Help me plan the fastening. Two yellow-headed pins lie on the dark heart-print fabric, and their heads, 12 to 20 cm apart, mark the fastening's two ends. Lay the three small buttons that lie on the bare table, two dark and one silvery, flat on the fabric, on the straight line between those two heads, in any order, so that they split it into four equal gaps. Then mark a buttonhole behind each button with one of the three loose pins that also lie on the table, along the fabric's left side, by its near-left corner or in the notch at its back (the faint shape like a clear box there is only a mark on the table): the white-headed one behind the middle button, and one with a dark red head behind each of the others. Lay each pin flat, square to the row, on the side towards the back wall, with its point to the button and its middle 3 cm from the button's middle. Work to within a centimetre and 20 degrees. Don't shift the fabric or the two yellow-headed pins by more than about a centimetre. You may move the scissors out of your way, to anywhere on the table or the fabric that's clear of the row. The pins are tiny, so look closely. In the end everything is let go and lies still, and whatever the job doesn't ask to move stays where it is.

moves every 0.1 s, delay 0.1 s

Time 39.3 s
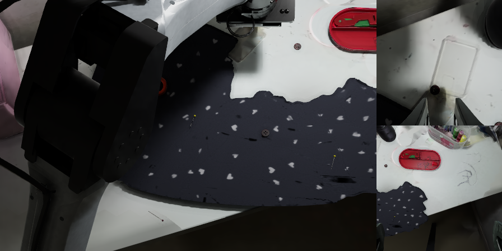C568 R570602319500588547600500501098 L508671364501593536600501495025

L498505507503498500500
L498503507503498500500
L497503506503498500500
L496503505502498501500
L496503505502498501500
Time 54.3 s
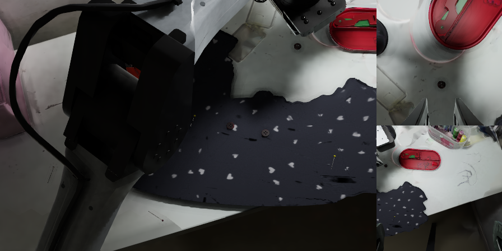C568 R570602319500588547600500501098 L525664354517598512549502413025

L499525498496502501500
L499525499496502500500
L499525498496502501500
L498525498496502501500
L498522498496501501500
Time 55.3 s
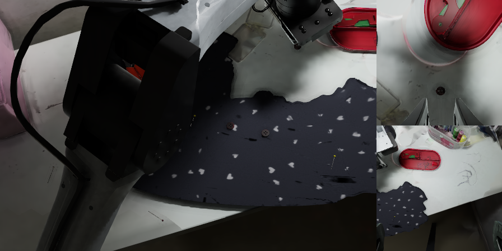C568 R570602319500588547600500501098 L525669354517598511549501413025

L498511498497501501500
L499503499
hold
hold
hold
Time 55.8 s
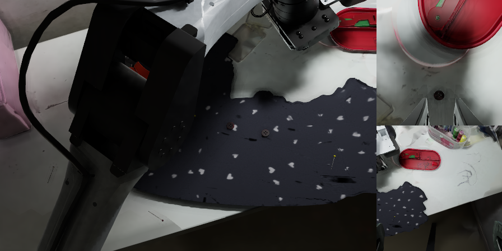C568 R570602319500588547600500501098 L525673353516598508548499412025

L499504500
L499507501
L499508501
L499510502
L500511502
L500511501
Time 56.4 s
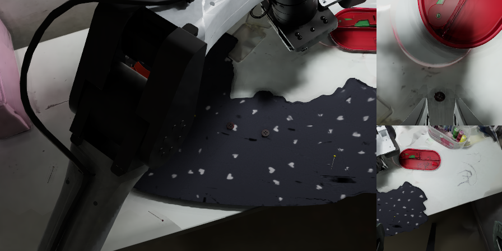C568 R570602319500588547600500501098 L525674354516598508548499412025

L500512501
L500512500
L500510501
L500507501
L500505501
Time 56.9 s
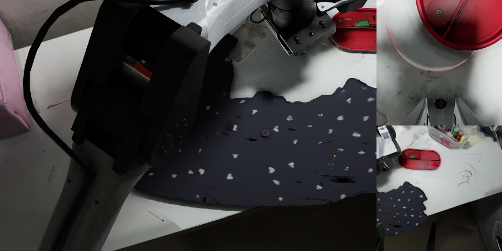C568 R570602319500588547600500501098 L524677354516598507548499412025

L500504501
L500504500
L500504500
L500503500
hold
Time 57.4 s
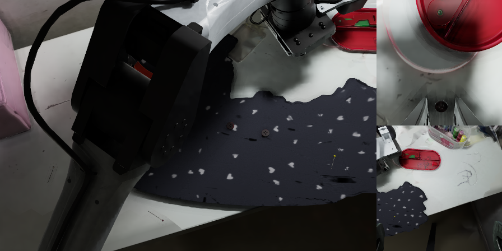C568 R570602319500588547600500501098 L524678354516598508548499412025

hold
hold
L500502500500500500482
L500502500500500500482
L500502498500500500491
L500502497
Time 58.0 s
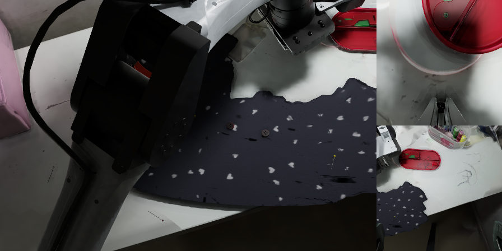C568 R570602319500588547600500501098 L524678355517598509548500412009

L500502496
L500502497
L500491497
L500480497
L500466493
L501453490
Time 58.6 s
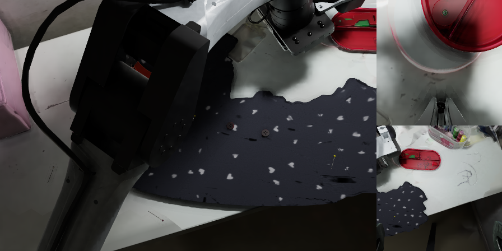C568 R570602319500588547600500501098 L524677354516598508548499412009

L502458492
L501464494
L501469496
L503469498503500498500
L504469500503500497500
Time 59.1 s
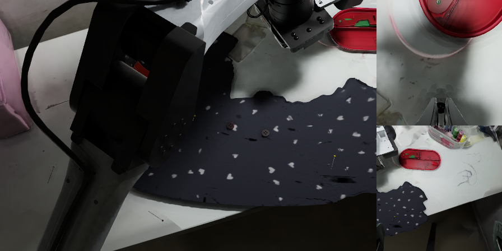C568 R570602319500588547600500501098 L523674352514599505548497412009

L505469500504500497500
L505470501504500497500
L505477501503500497500
L504488500
L501501499
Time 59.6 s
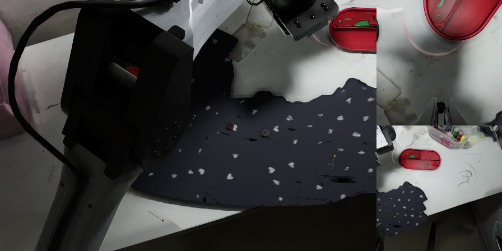C568 R570602319500588547600500501098 L524665353517598509548500412009

L499508497
L499509498
L499508499
L499508499
L499508499
L499508499
L499508499
L499508499
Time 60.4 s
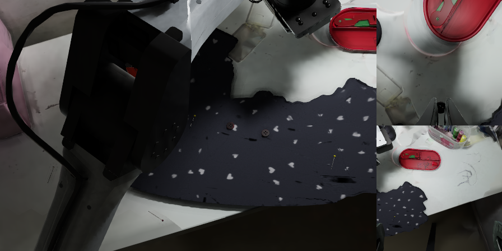C568 R570602319500588547600500501098 L524664353517598509548499412009

L500507500
L500505501
L500505501
L500504501
L501502501
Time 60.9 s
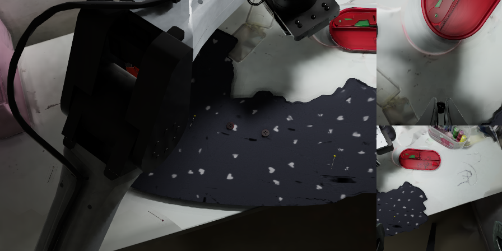C568 R570602319500588547600500501098 L524665352517598508548499412009

hold
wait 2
L500498501
L500498501
L500492496501493500500
L500486490501486500500
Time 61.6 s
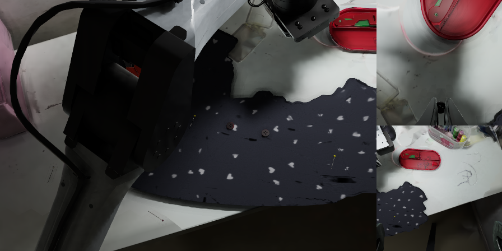C568 R570602319500588547600500501098 L524666352516598507548498413009

L499483476501480500500
L498474466503478500500
L498466462506477499500
L500464465508476497500
L499471477508480497500
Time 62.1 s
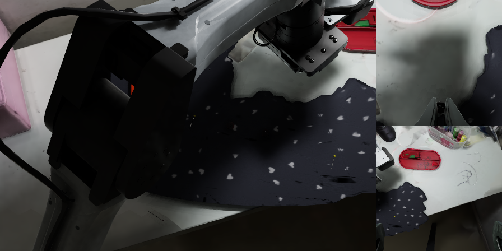C568 R570602319500588547600500501098 L523667338511599505565496424009

L497481477507479498500
L496488474507478499500
L494489476506481500500
L497488473506481499500
L498488475507480497500
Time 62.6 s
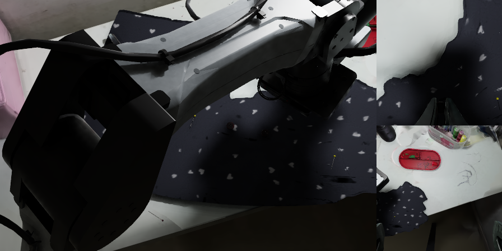C568 R570602319500588547600500501098 L523666324508599509580499440009

L495490478507481498500
L496496482507479499500
L497499490507478498500
L496498496507481499500
L495499502506487499500
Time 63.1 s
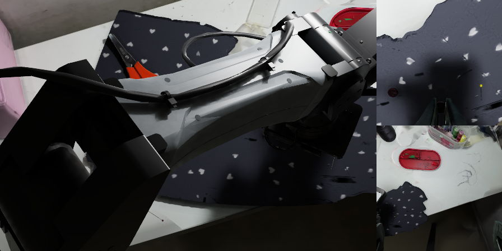C568 R570602319500588547600500501098 L522669313505599512591500458009

L497497507507492498500
L496500507506496499500
L495500506506497500500
L496499506506498500500
L496501506505499500500
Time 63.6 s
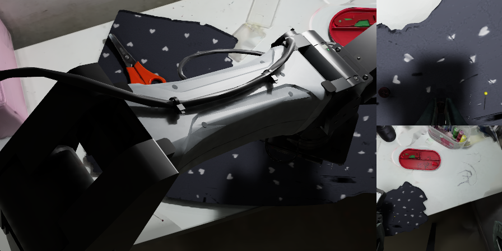C568 R570602319500588547600500501098 L522672313506599514594499465009

L495502505505499501500
L495503505504499501500
L495502505504499501500
L495501504504499502500
L494500504503499502500
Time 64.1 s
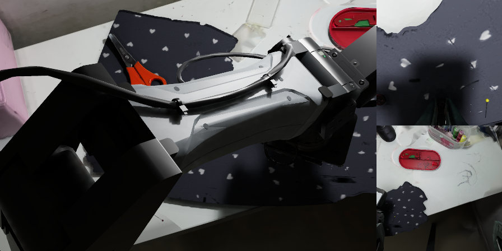C568 R570602319500588547600500501098 L523674313507599515594498466009

L494499504503499503500
L493499503503499503500
L493499503503499503500
L493499503503500502500
L495499502
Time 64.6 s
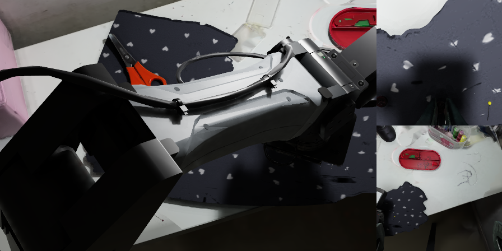C568 R570602319500588547600500501098 L522674314506598517594500466009

L498498501
L500495502
L501495502
L501496501
L501496501
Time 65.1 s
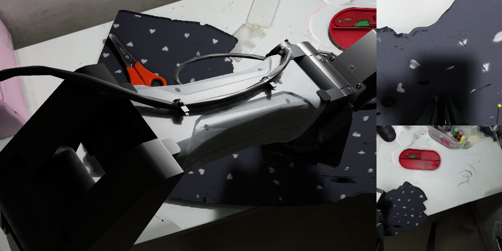C568 R570602319500588547600500501098 L521675314505598518594502467009

L501496501
L501496500
L501497500
hold
hold
hold
